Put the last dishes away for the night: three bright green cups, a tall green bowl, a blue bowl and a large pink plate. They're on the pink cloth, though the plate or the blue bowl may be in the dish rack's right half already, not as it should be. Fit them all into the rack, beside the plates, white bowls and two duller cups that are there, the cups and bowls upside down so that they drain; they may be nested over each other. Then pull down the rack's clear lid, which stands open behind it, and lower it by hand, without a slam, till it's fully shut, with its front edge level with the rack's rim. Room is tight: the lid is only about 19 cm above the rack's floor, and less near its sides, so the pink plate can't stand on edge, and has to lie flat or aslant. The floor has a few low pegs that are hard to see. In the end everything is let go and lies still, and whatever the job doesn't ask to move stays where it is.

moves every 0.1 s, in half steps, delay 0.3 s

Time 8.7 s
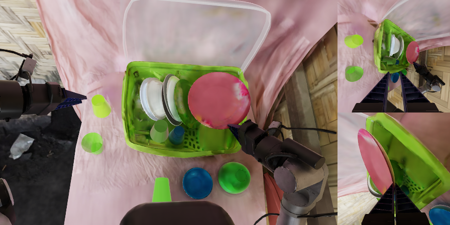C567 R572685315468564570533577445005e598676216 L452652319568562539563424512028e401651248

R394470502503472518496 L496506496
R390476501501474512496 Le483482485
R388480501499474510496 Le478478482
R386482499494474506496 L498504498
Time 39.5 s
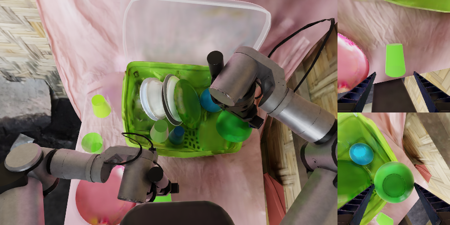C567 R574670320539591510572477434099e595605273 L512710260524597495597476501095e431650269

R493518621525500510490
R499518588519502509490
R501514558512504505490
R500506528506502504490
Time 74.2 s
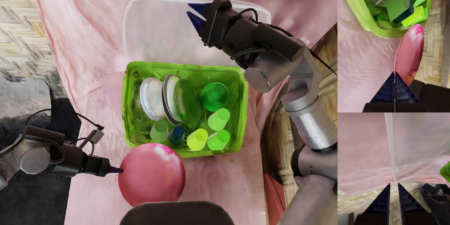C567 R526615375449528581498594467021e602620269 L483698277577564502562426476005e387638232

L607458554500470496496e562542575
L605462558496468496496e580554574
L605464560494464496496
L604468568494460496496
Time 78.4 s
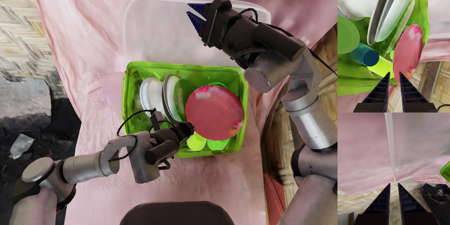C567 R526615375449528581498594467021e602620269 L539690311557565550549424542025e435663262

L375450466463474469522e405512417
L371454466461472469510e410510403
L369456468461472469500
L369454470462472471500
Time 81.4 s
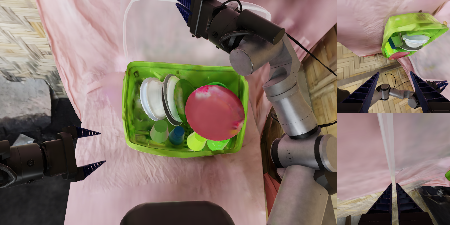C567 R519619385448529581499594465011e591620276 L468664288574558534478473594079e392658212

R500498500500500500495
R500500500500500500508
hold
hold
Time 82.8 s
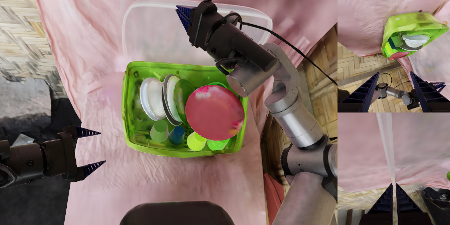C567 R519618376449519584499597478010e599625271 L468664288574558534478473594079e392658212

R499512412526502500500
R499514414526504500500e497608442
R499520414526504500500e487612433
R501524414526504502500
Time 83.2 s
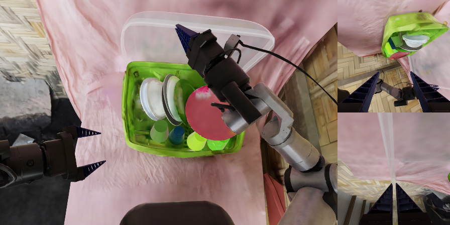C567 R518619359450501586501600499010e606640261 L468664288574558534478473594079e392658212

R502530418526504502500
R502532420526506502500
R502538422522506504500
R502540424520506504500
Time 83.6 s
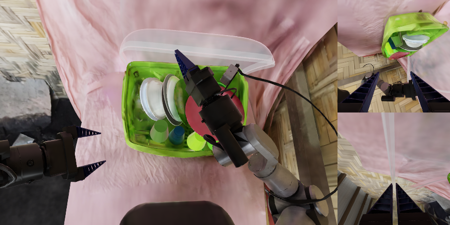C567 R518623342452484586502598519010e603661246 L468664288574558534478473594079e392658212

R502544430516506503500
R503546434510506503500
R505550437504504504500
R505552441498504502500
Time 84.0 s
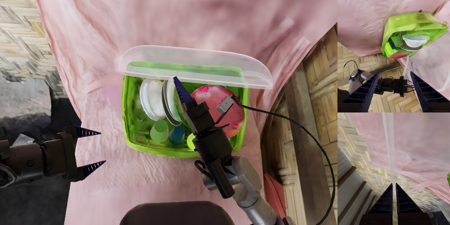C567 R518631327456469584502594535010e594677224 L468664288574558534478473594079e392658212

R504556448494506502500
R504558452492506503500
R505558456488504503518
R507554457486504501518
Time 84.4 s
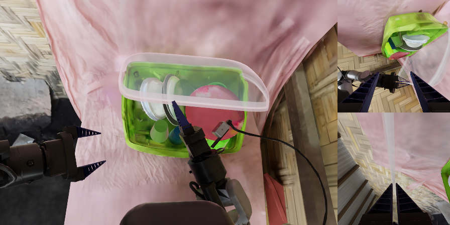C567 R518641314459466585501593538010e585681201 L468664288574558534478473594079e392658212

R519552460486504501521
R531548459488502501511
R551548462488502501518
R561548465486502501513
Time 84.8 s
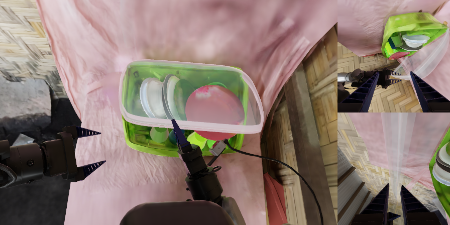C567 R519652305462472588501595530029e579678184 L468664288574558534478473594079e392658212

R572550470484502499520
R578552472482500499514e551444466
R582554477478500498521e562440475
R583556483474502498514
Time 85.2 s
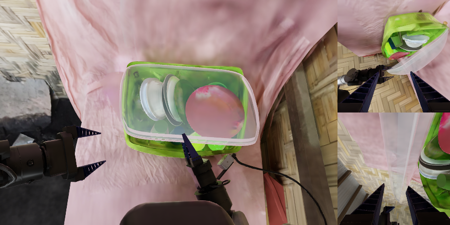C567 R529662298462481591500598521053e582669173 L468664288574558534478473594079e392658212

R575554488472502498519
R569554491472500498512
R558552493474500498517
R550550498476502498511
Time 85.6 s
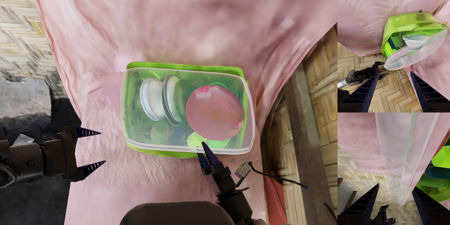C567 R544673293462496593499600504079e593658168 L468664288574558534478473594079e392658212

R536546499482502499510
R526544500486500499505
R516540501490500499500
R508536503494500498500
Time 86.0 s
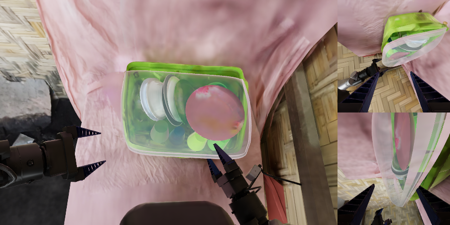C567 R555683292462513592499599486099e602650169 L468664288574558534478473594079e392658212

R504534504
R502530502
R500522502
R500520502
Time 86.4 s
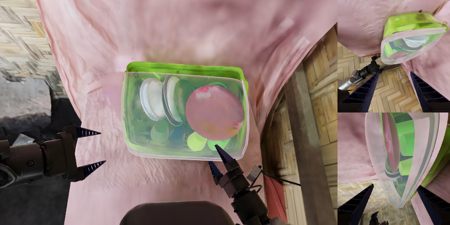C567 R557692292463519591500598479103e605650172 L468664288574558534478473594079e392658212

R504512494
R507504485
R514500473
R519498464
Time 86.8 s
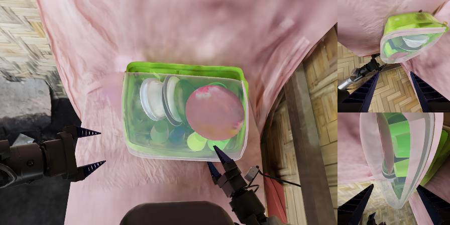C567 R557696293462519591500598479103e604652172 L468664288574558534478473594079e392658212

R518498469e500468480
R512498477e503476488
R505500488
R504500496
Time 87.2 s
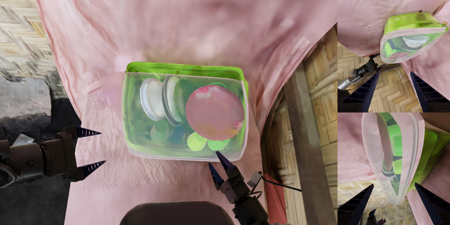C567 R560696287462519591500598479103e603649169 L468664288574558534478473594079e392658212

hold
hold
hold
hold
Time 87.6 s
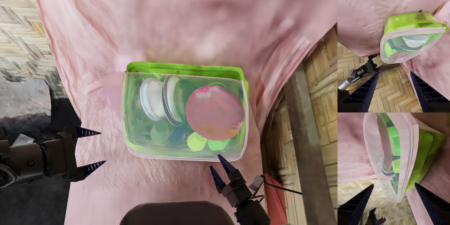C567 R561696285462519591500598479103e603646168 L468664288574558534478473594079e392658212

hold
hold
hold
hold
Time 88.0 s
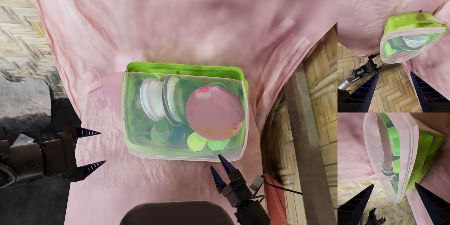C567 R561696285463519591500598479103e603646168 L468664288574558534478473594079e392658212

hold
hold
hold
hold
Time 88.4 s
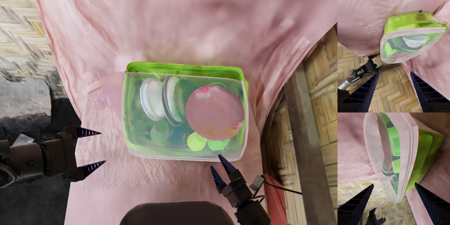C567 R561696285463519591500598479103e603646168 L468664288574558534478473594079e392658212

done
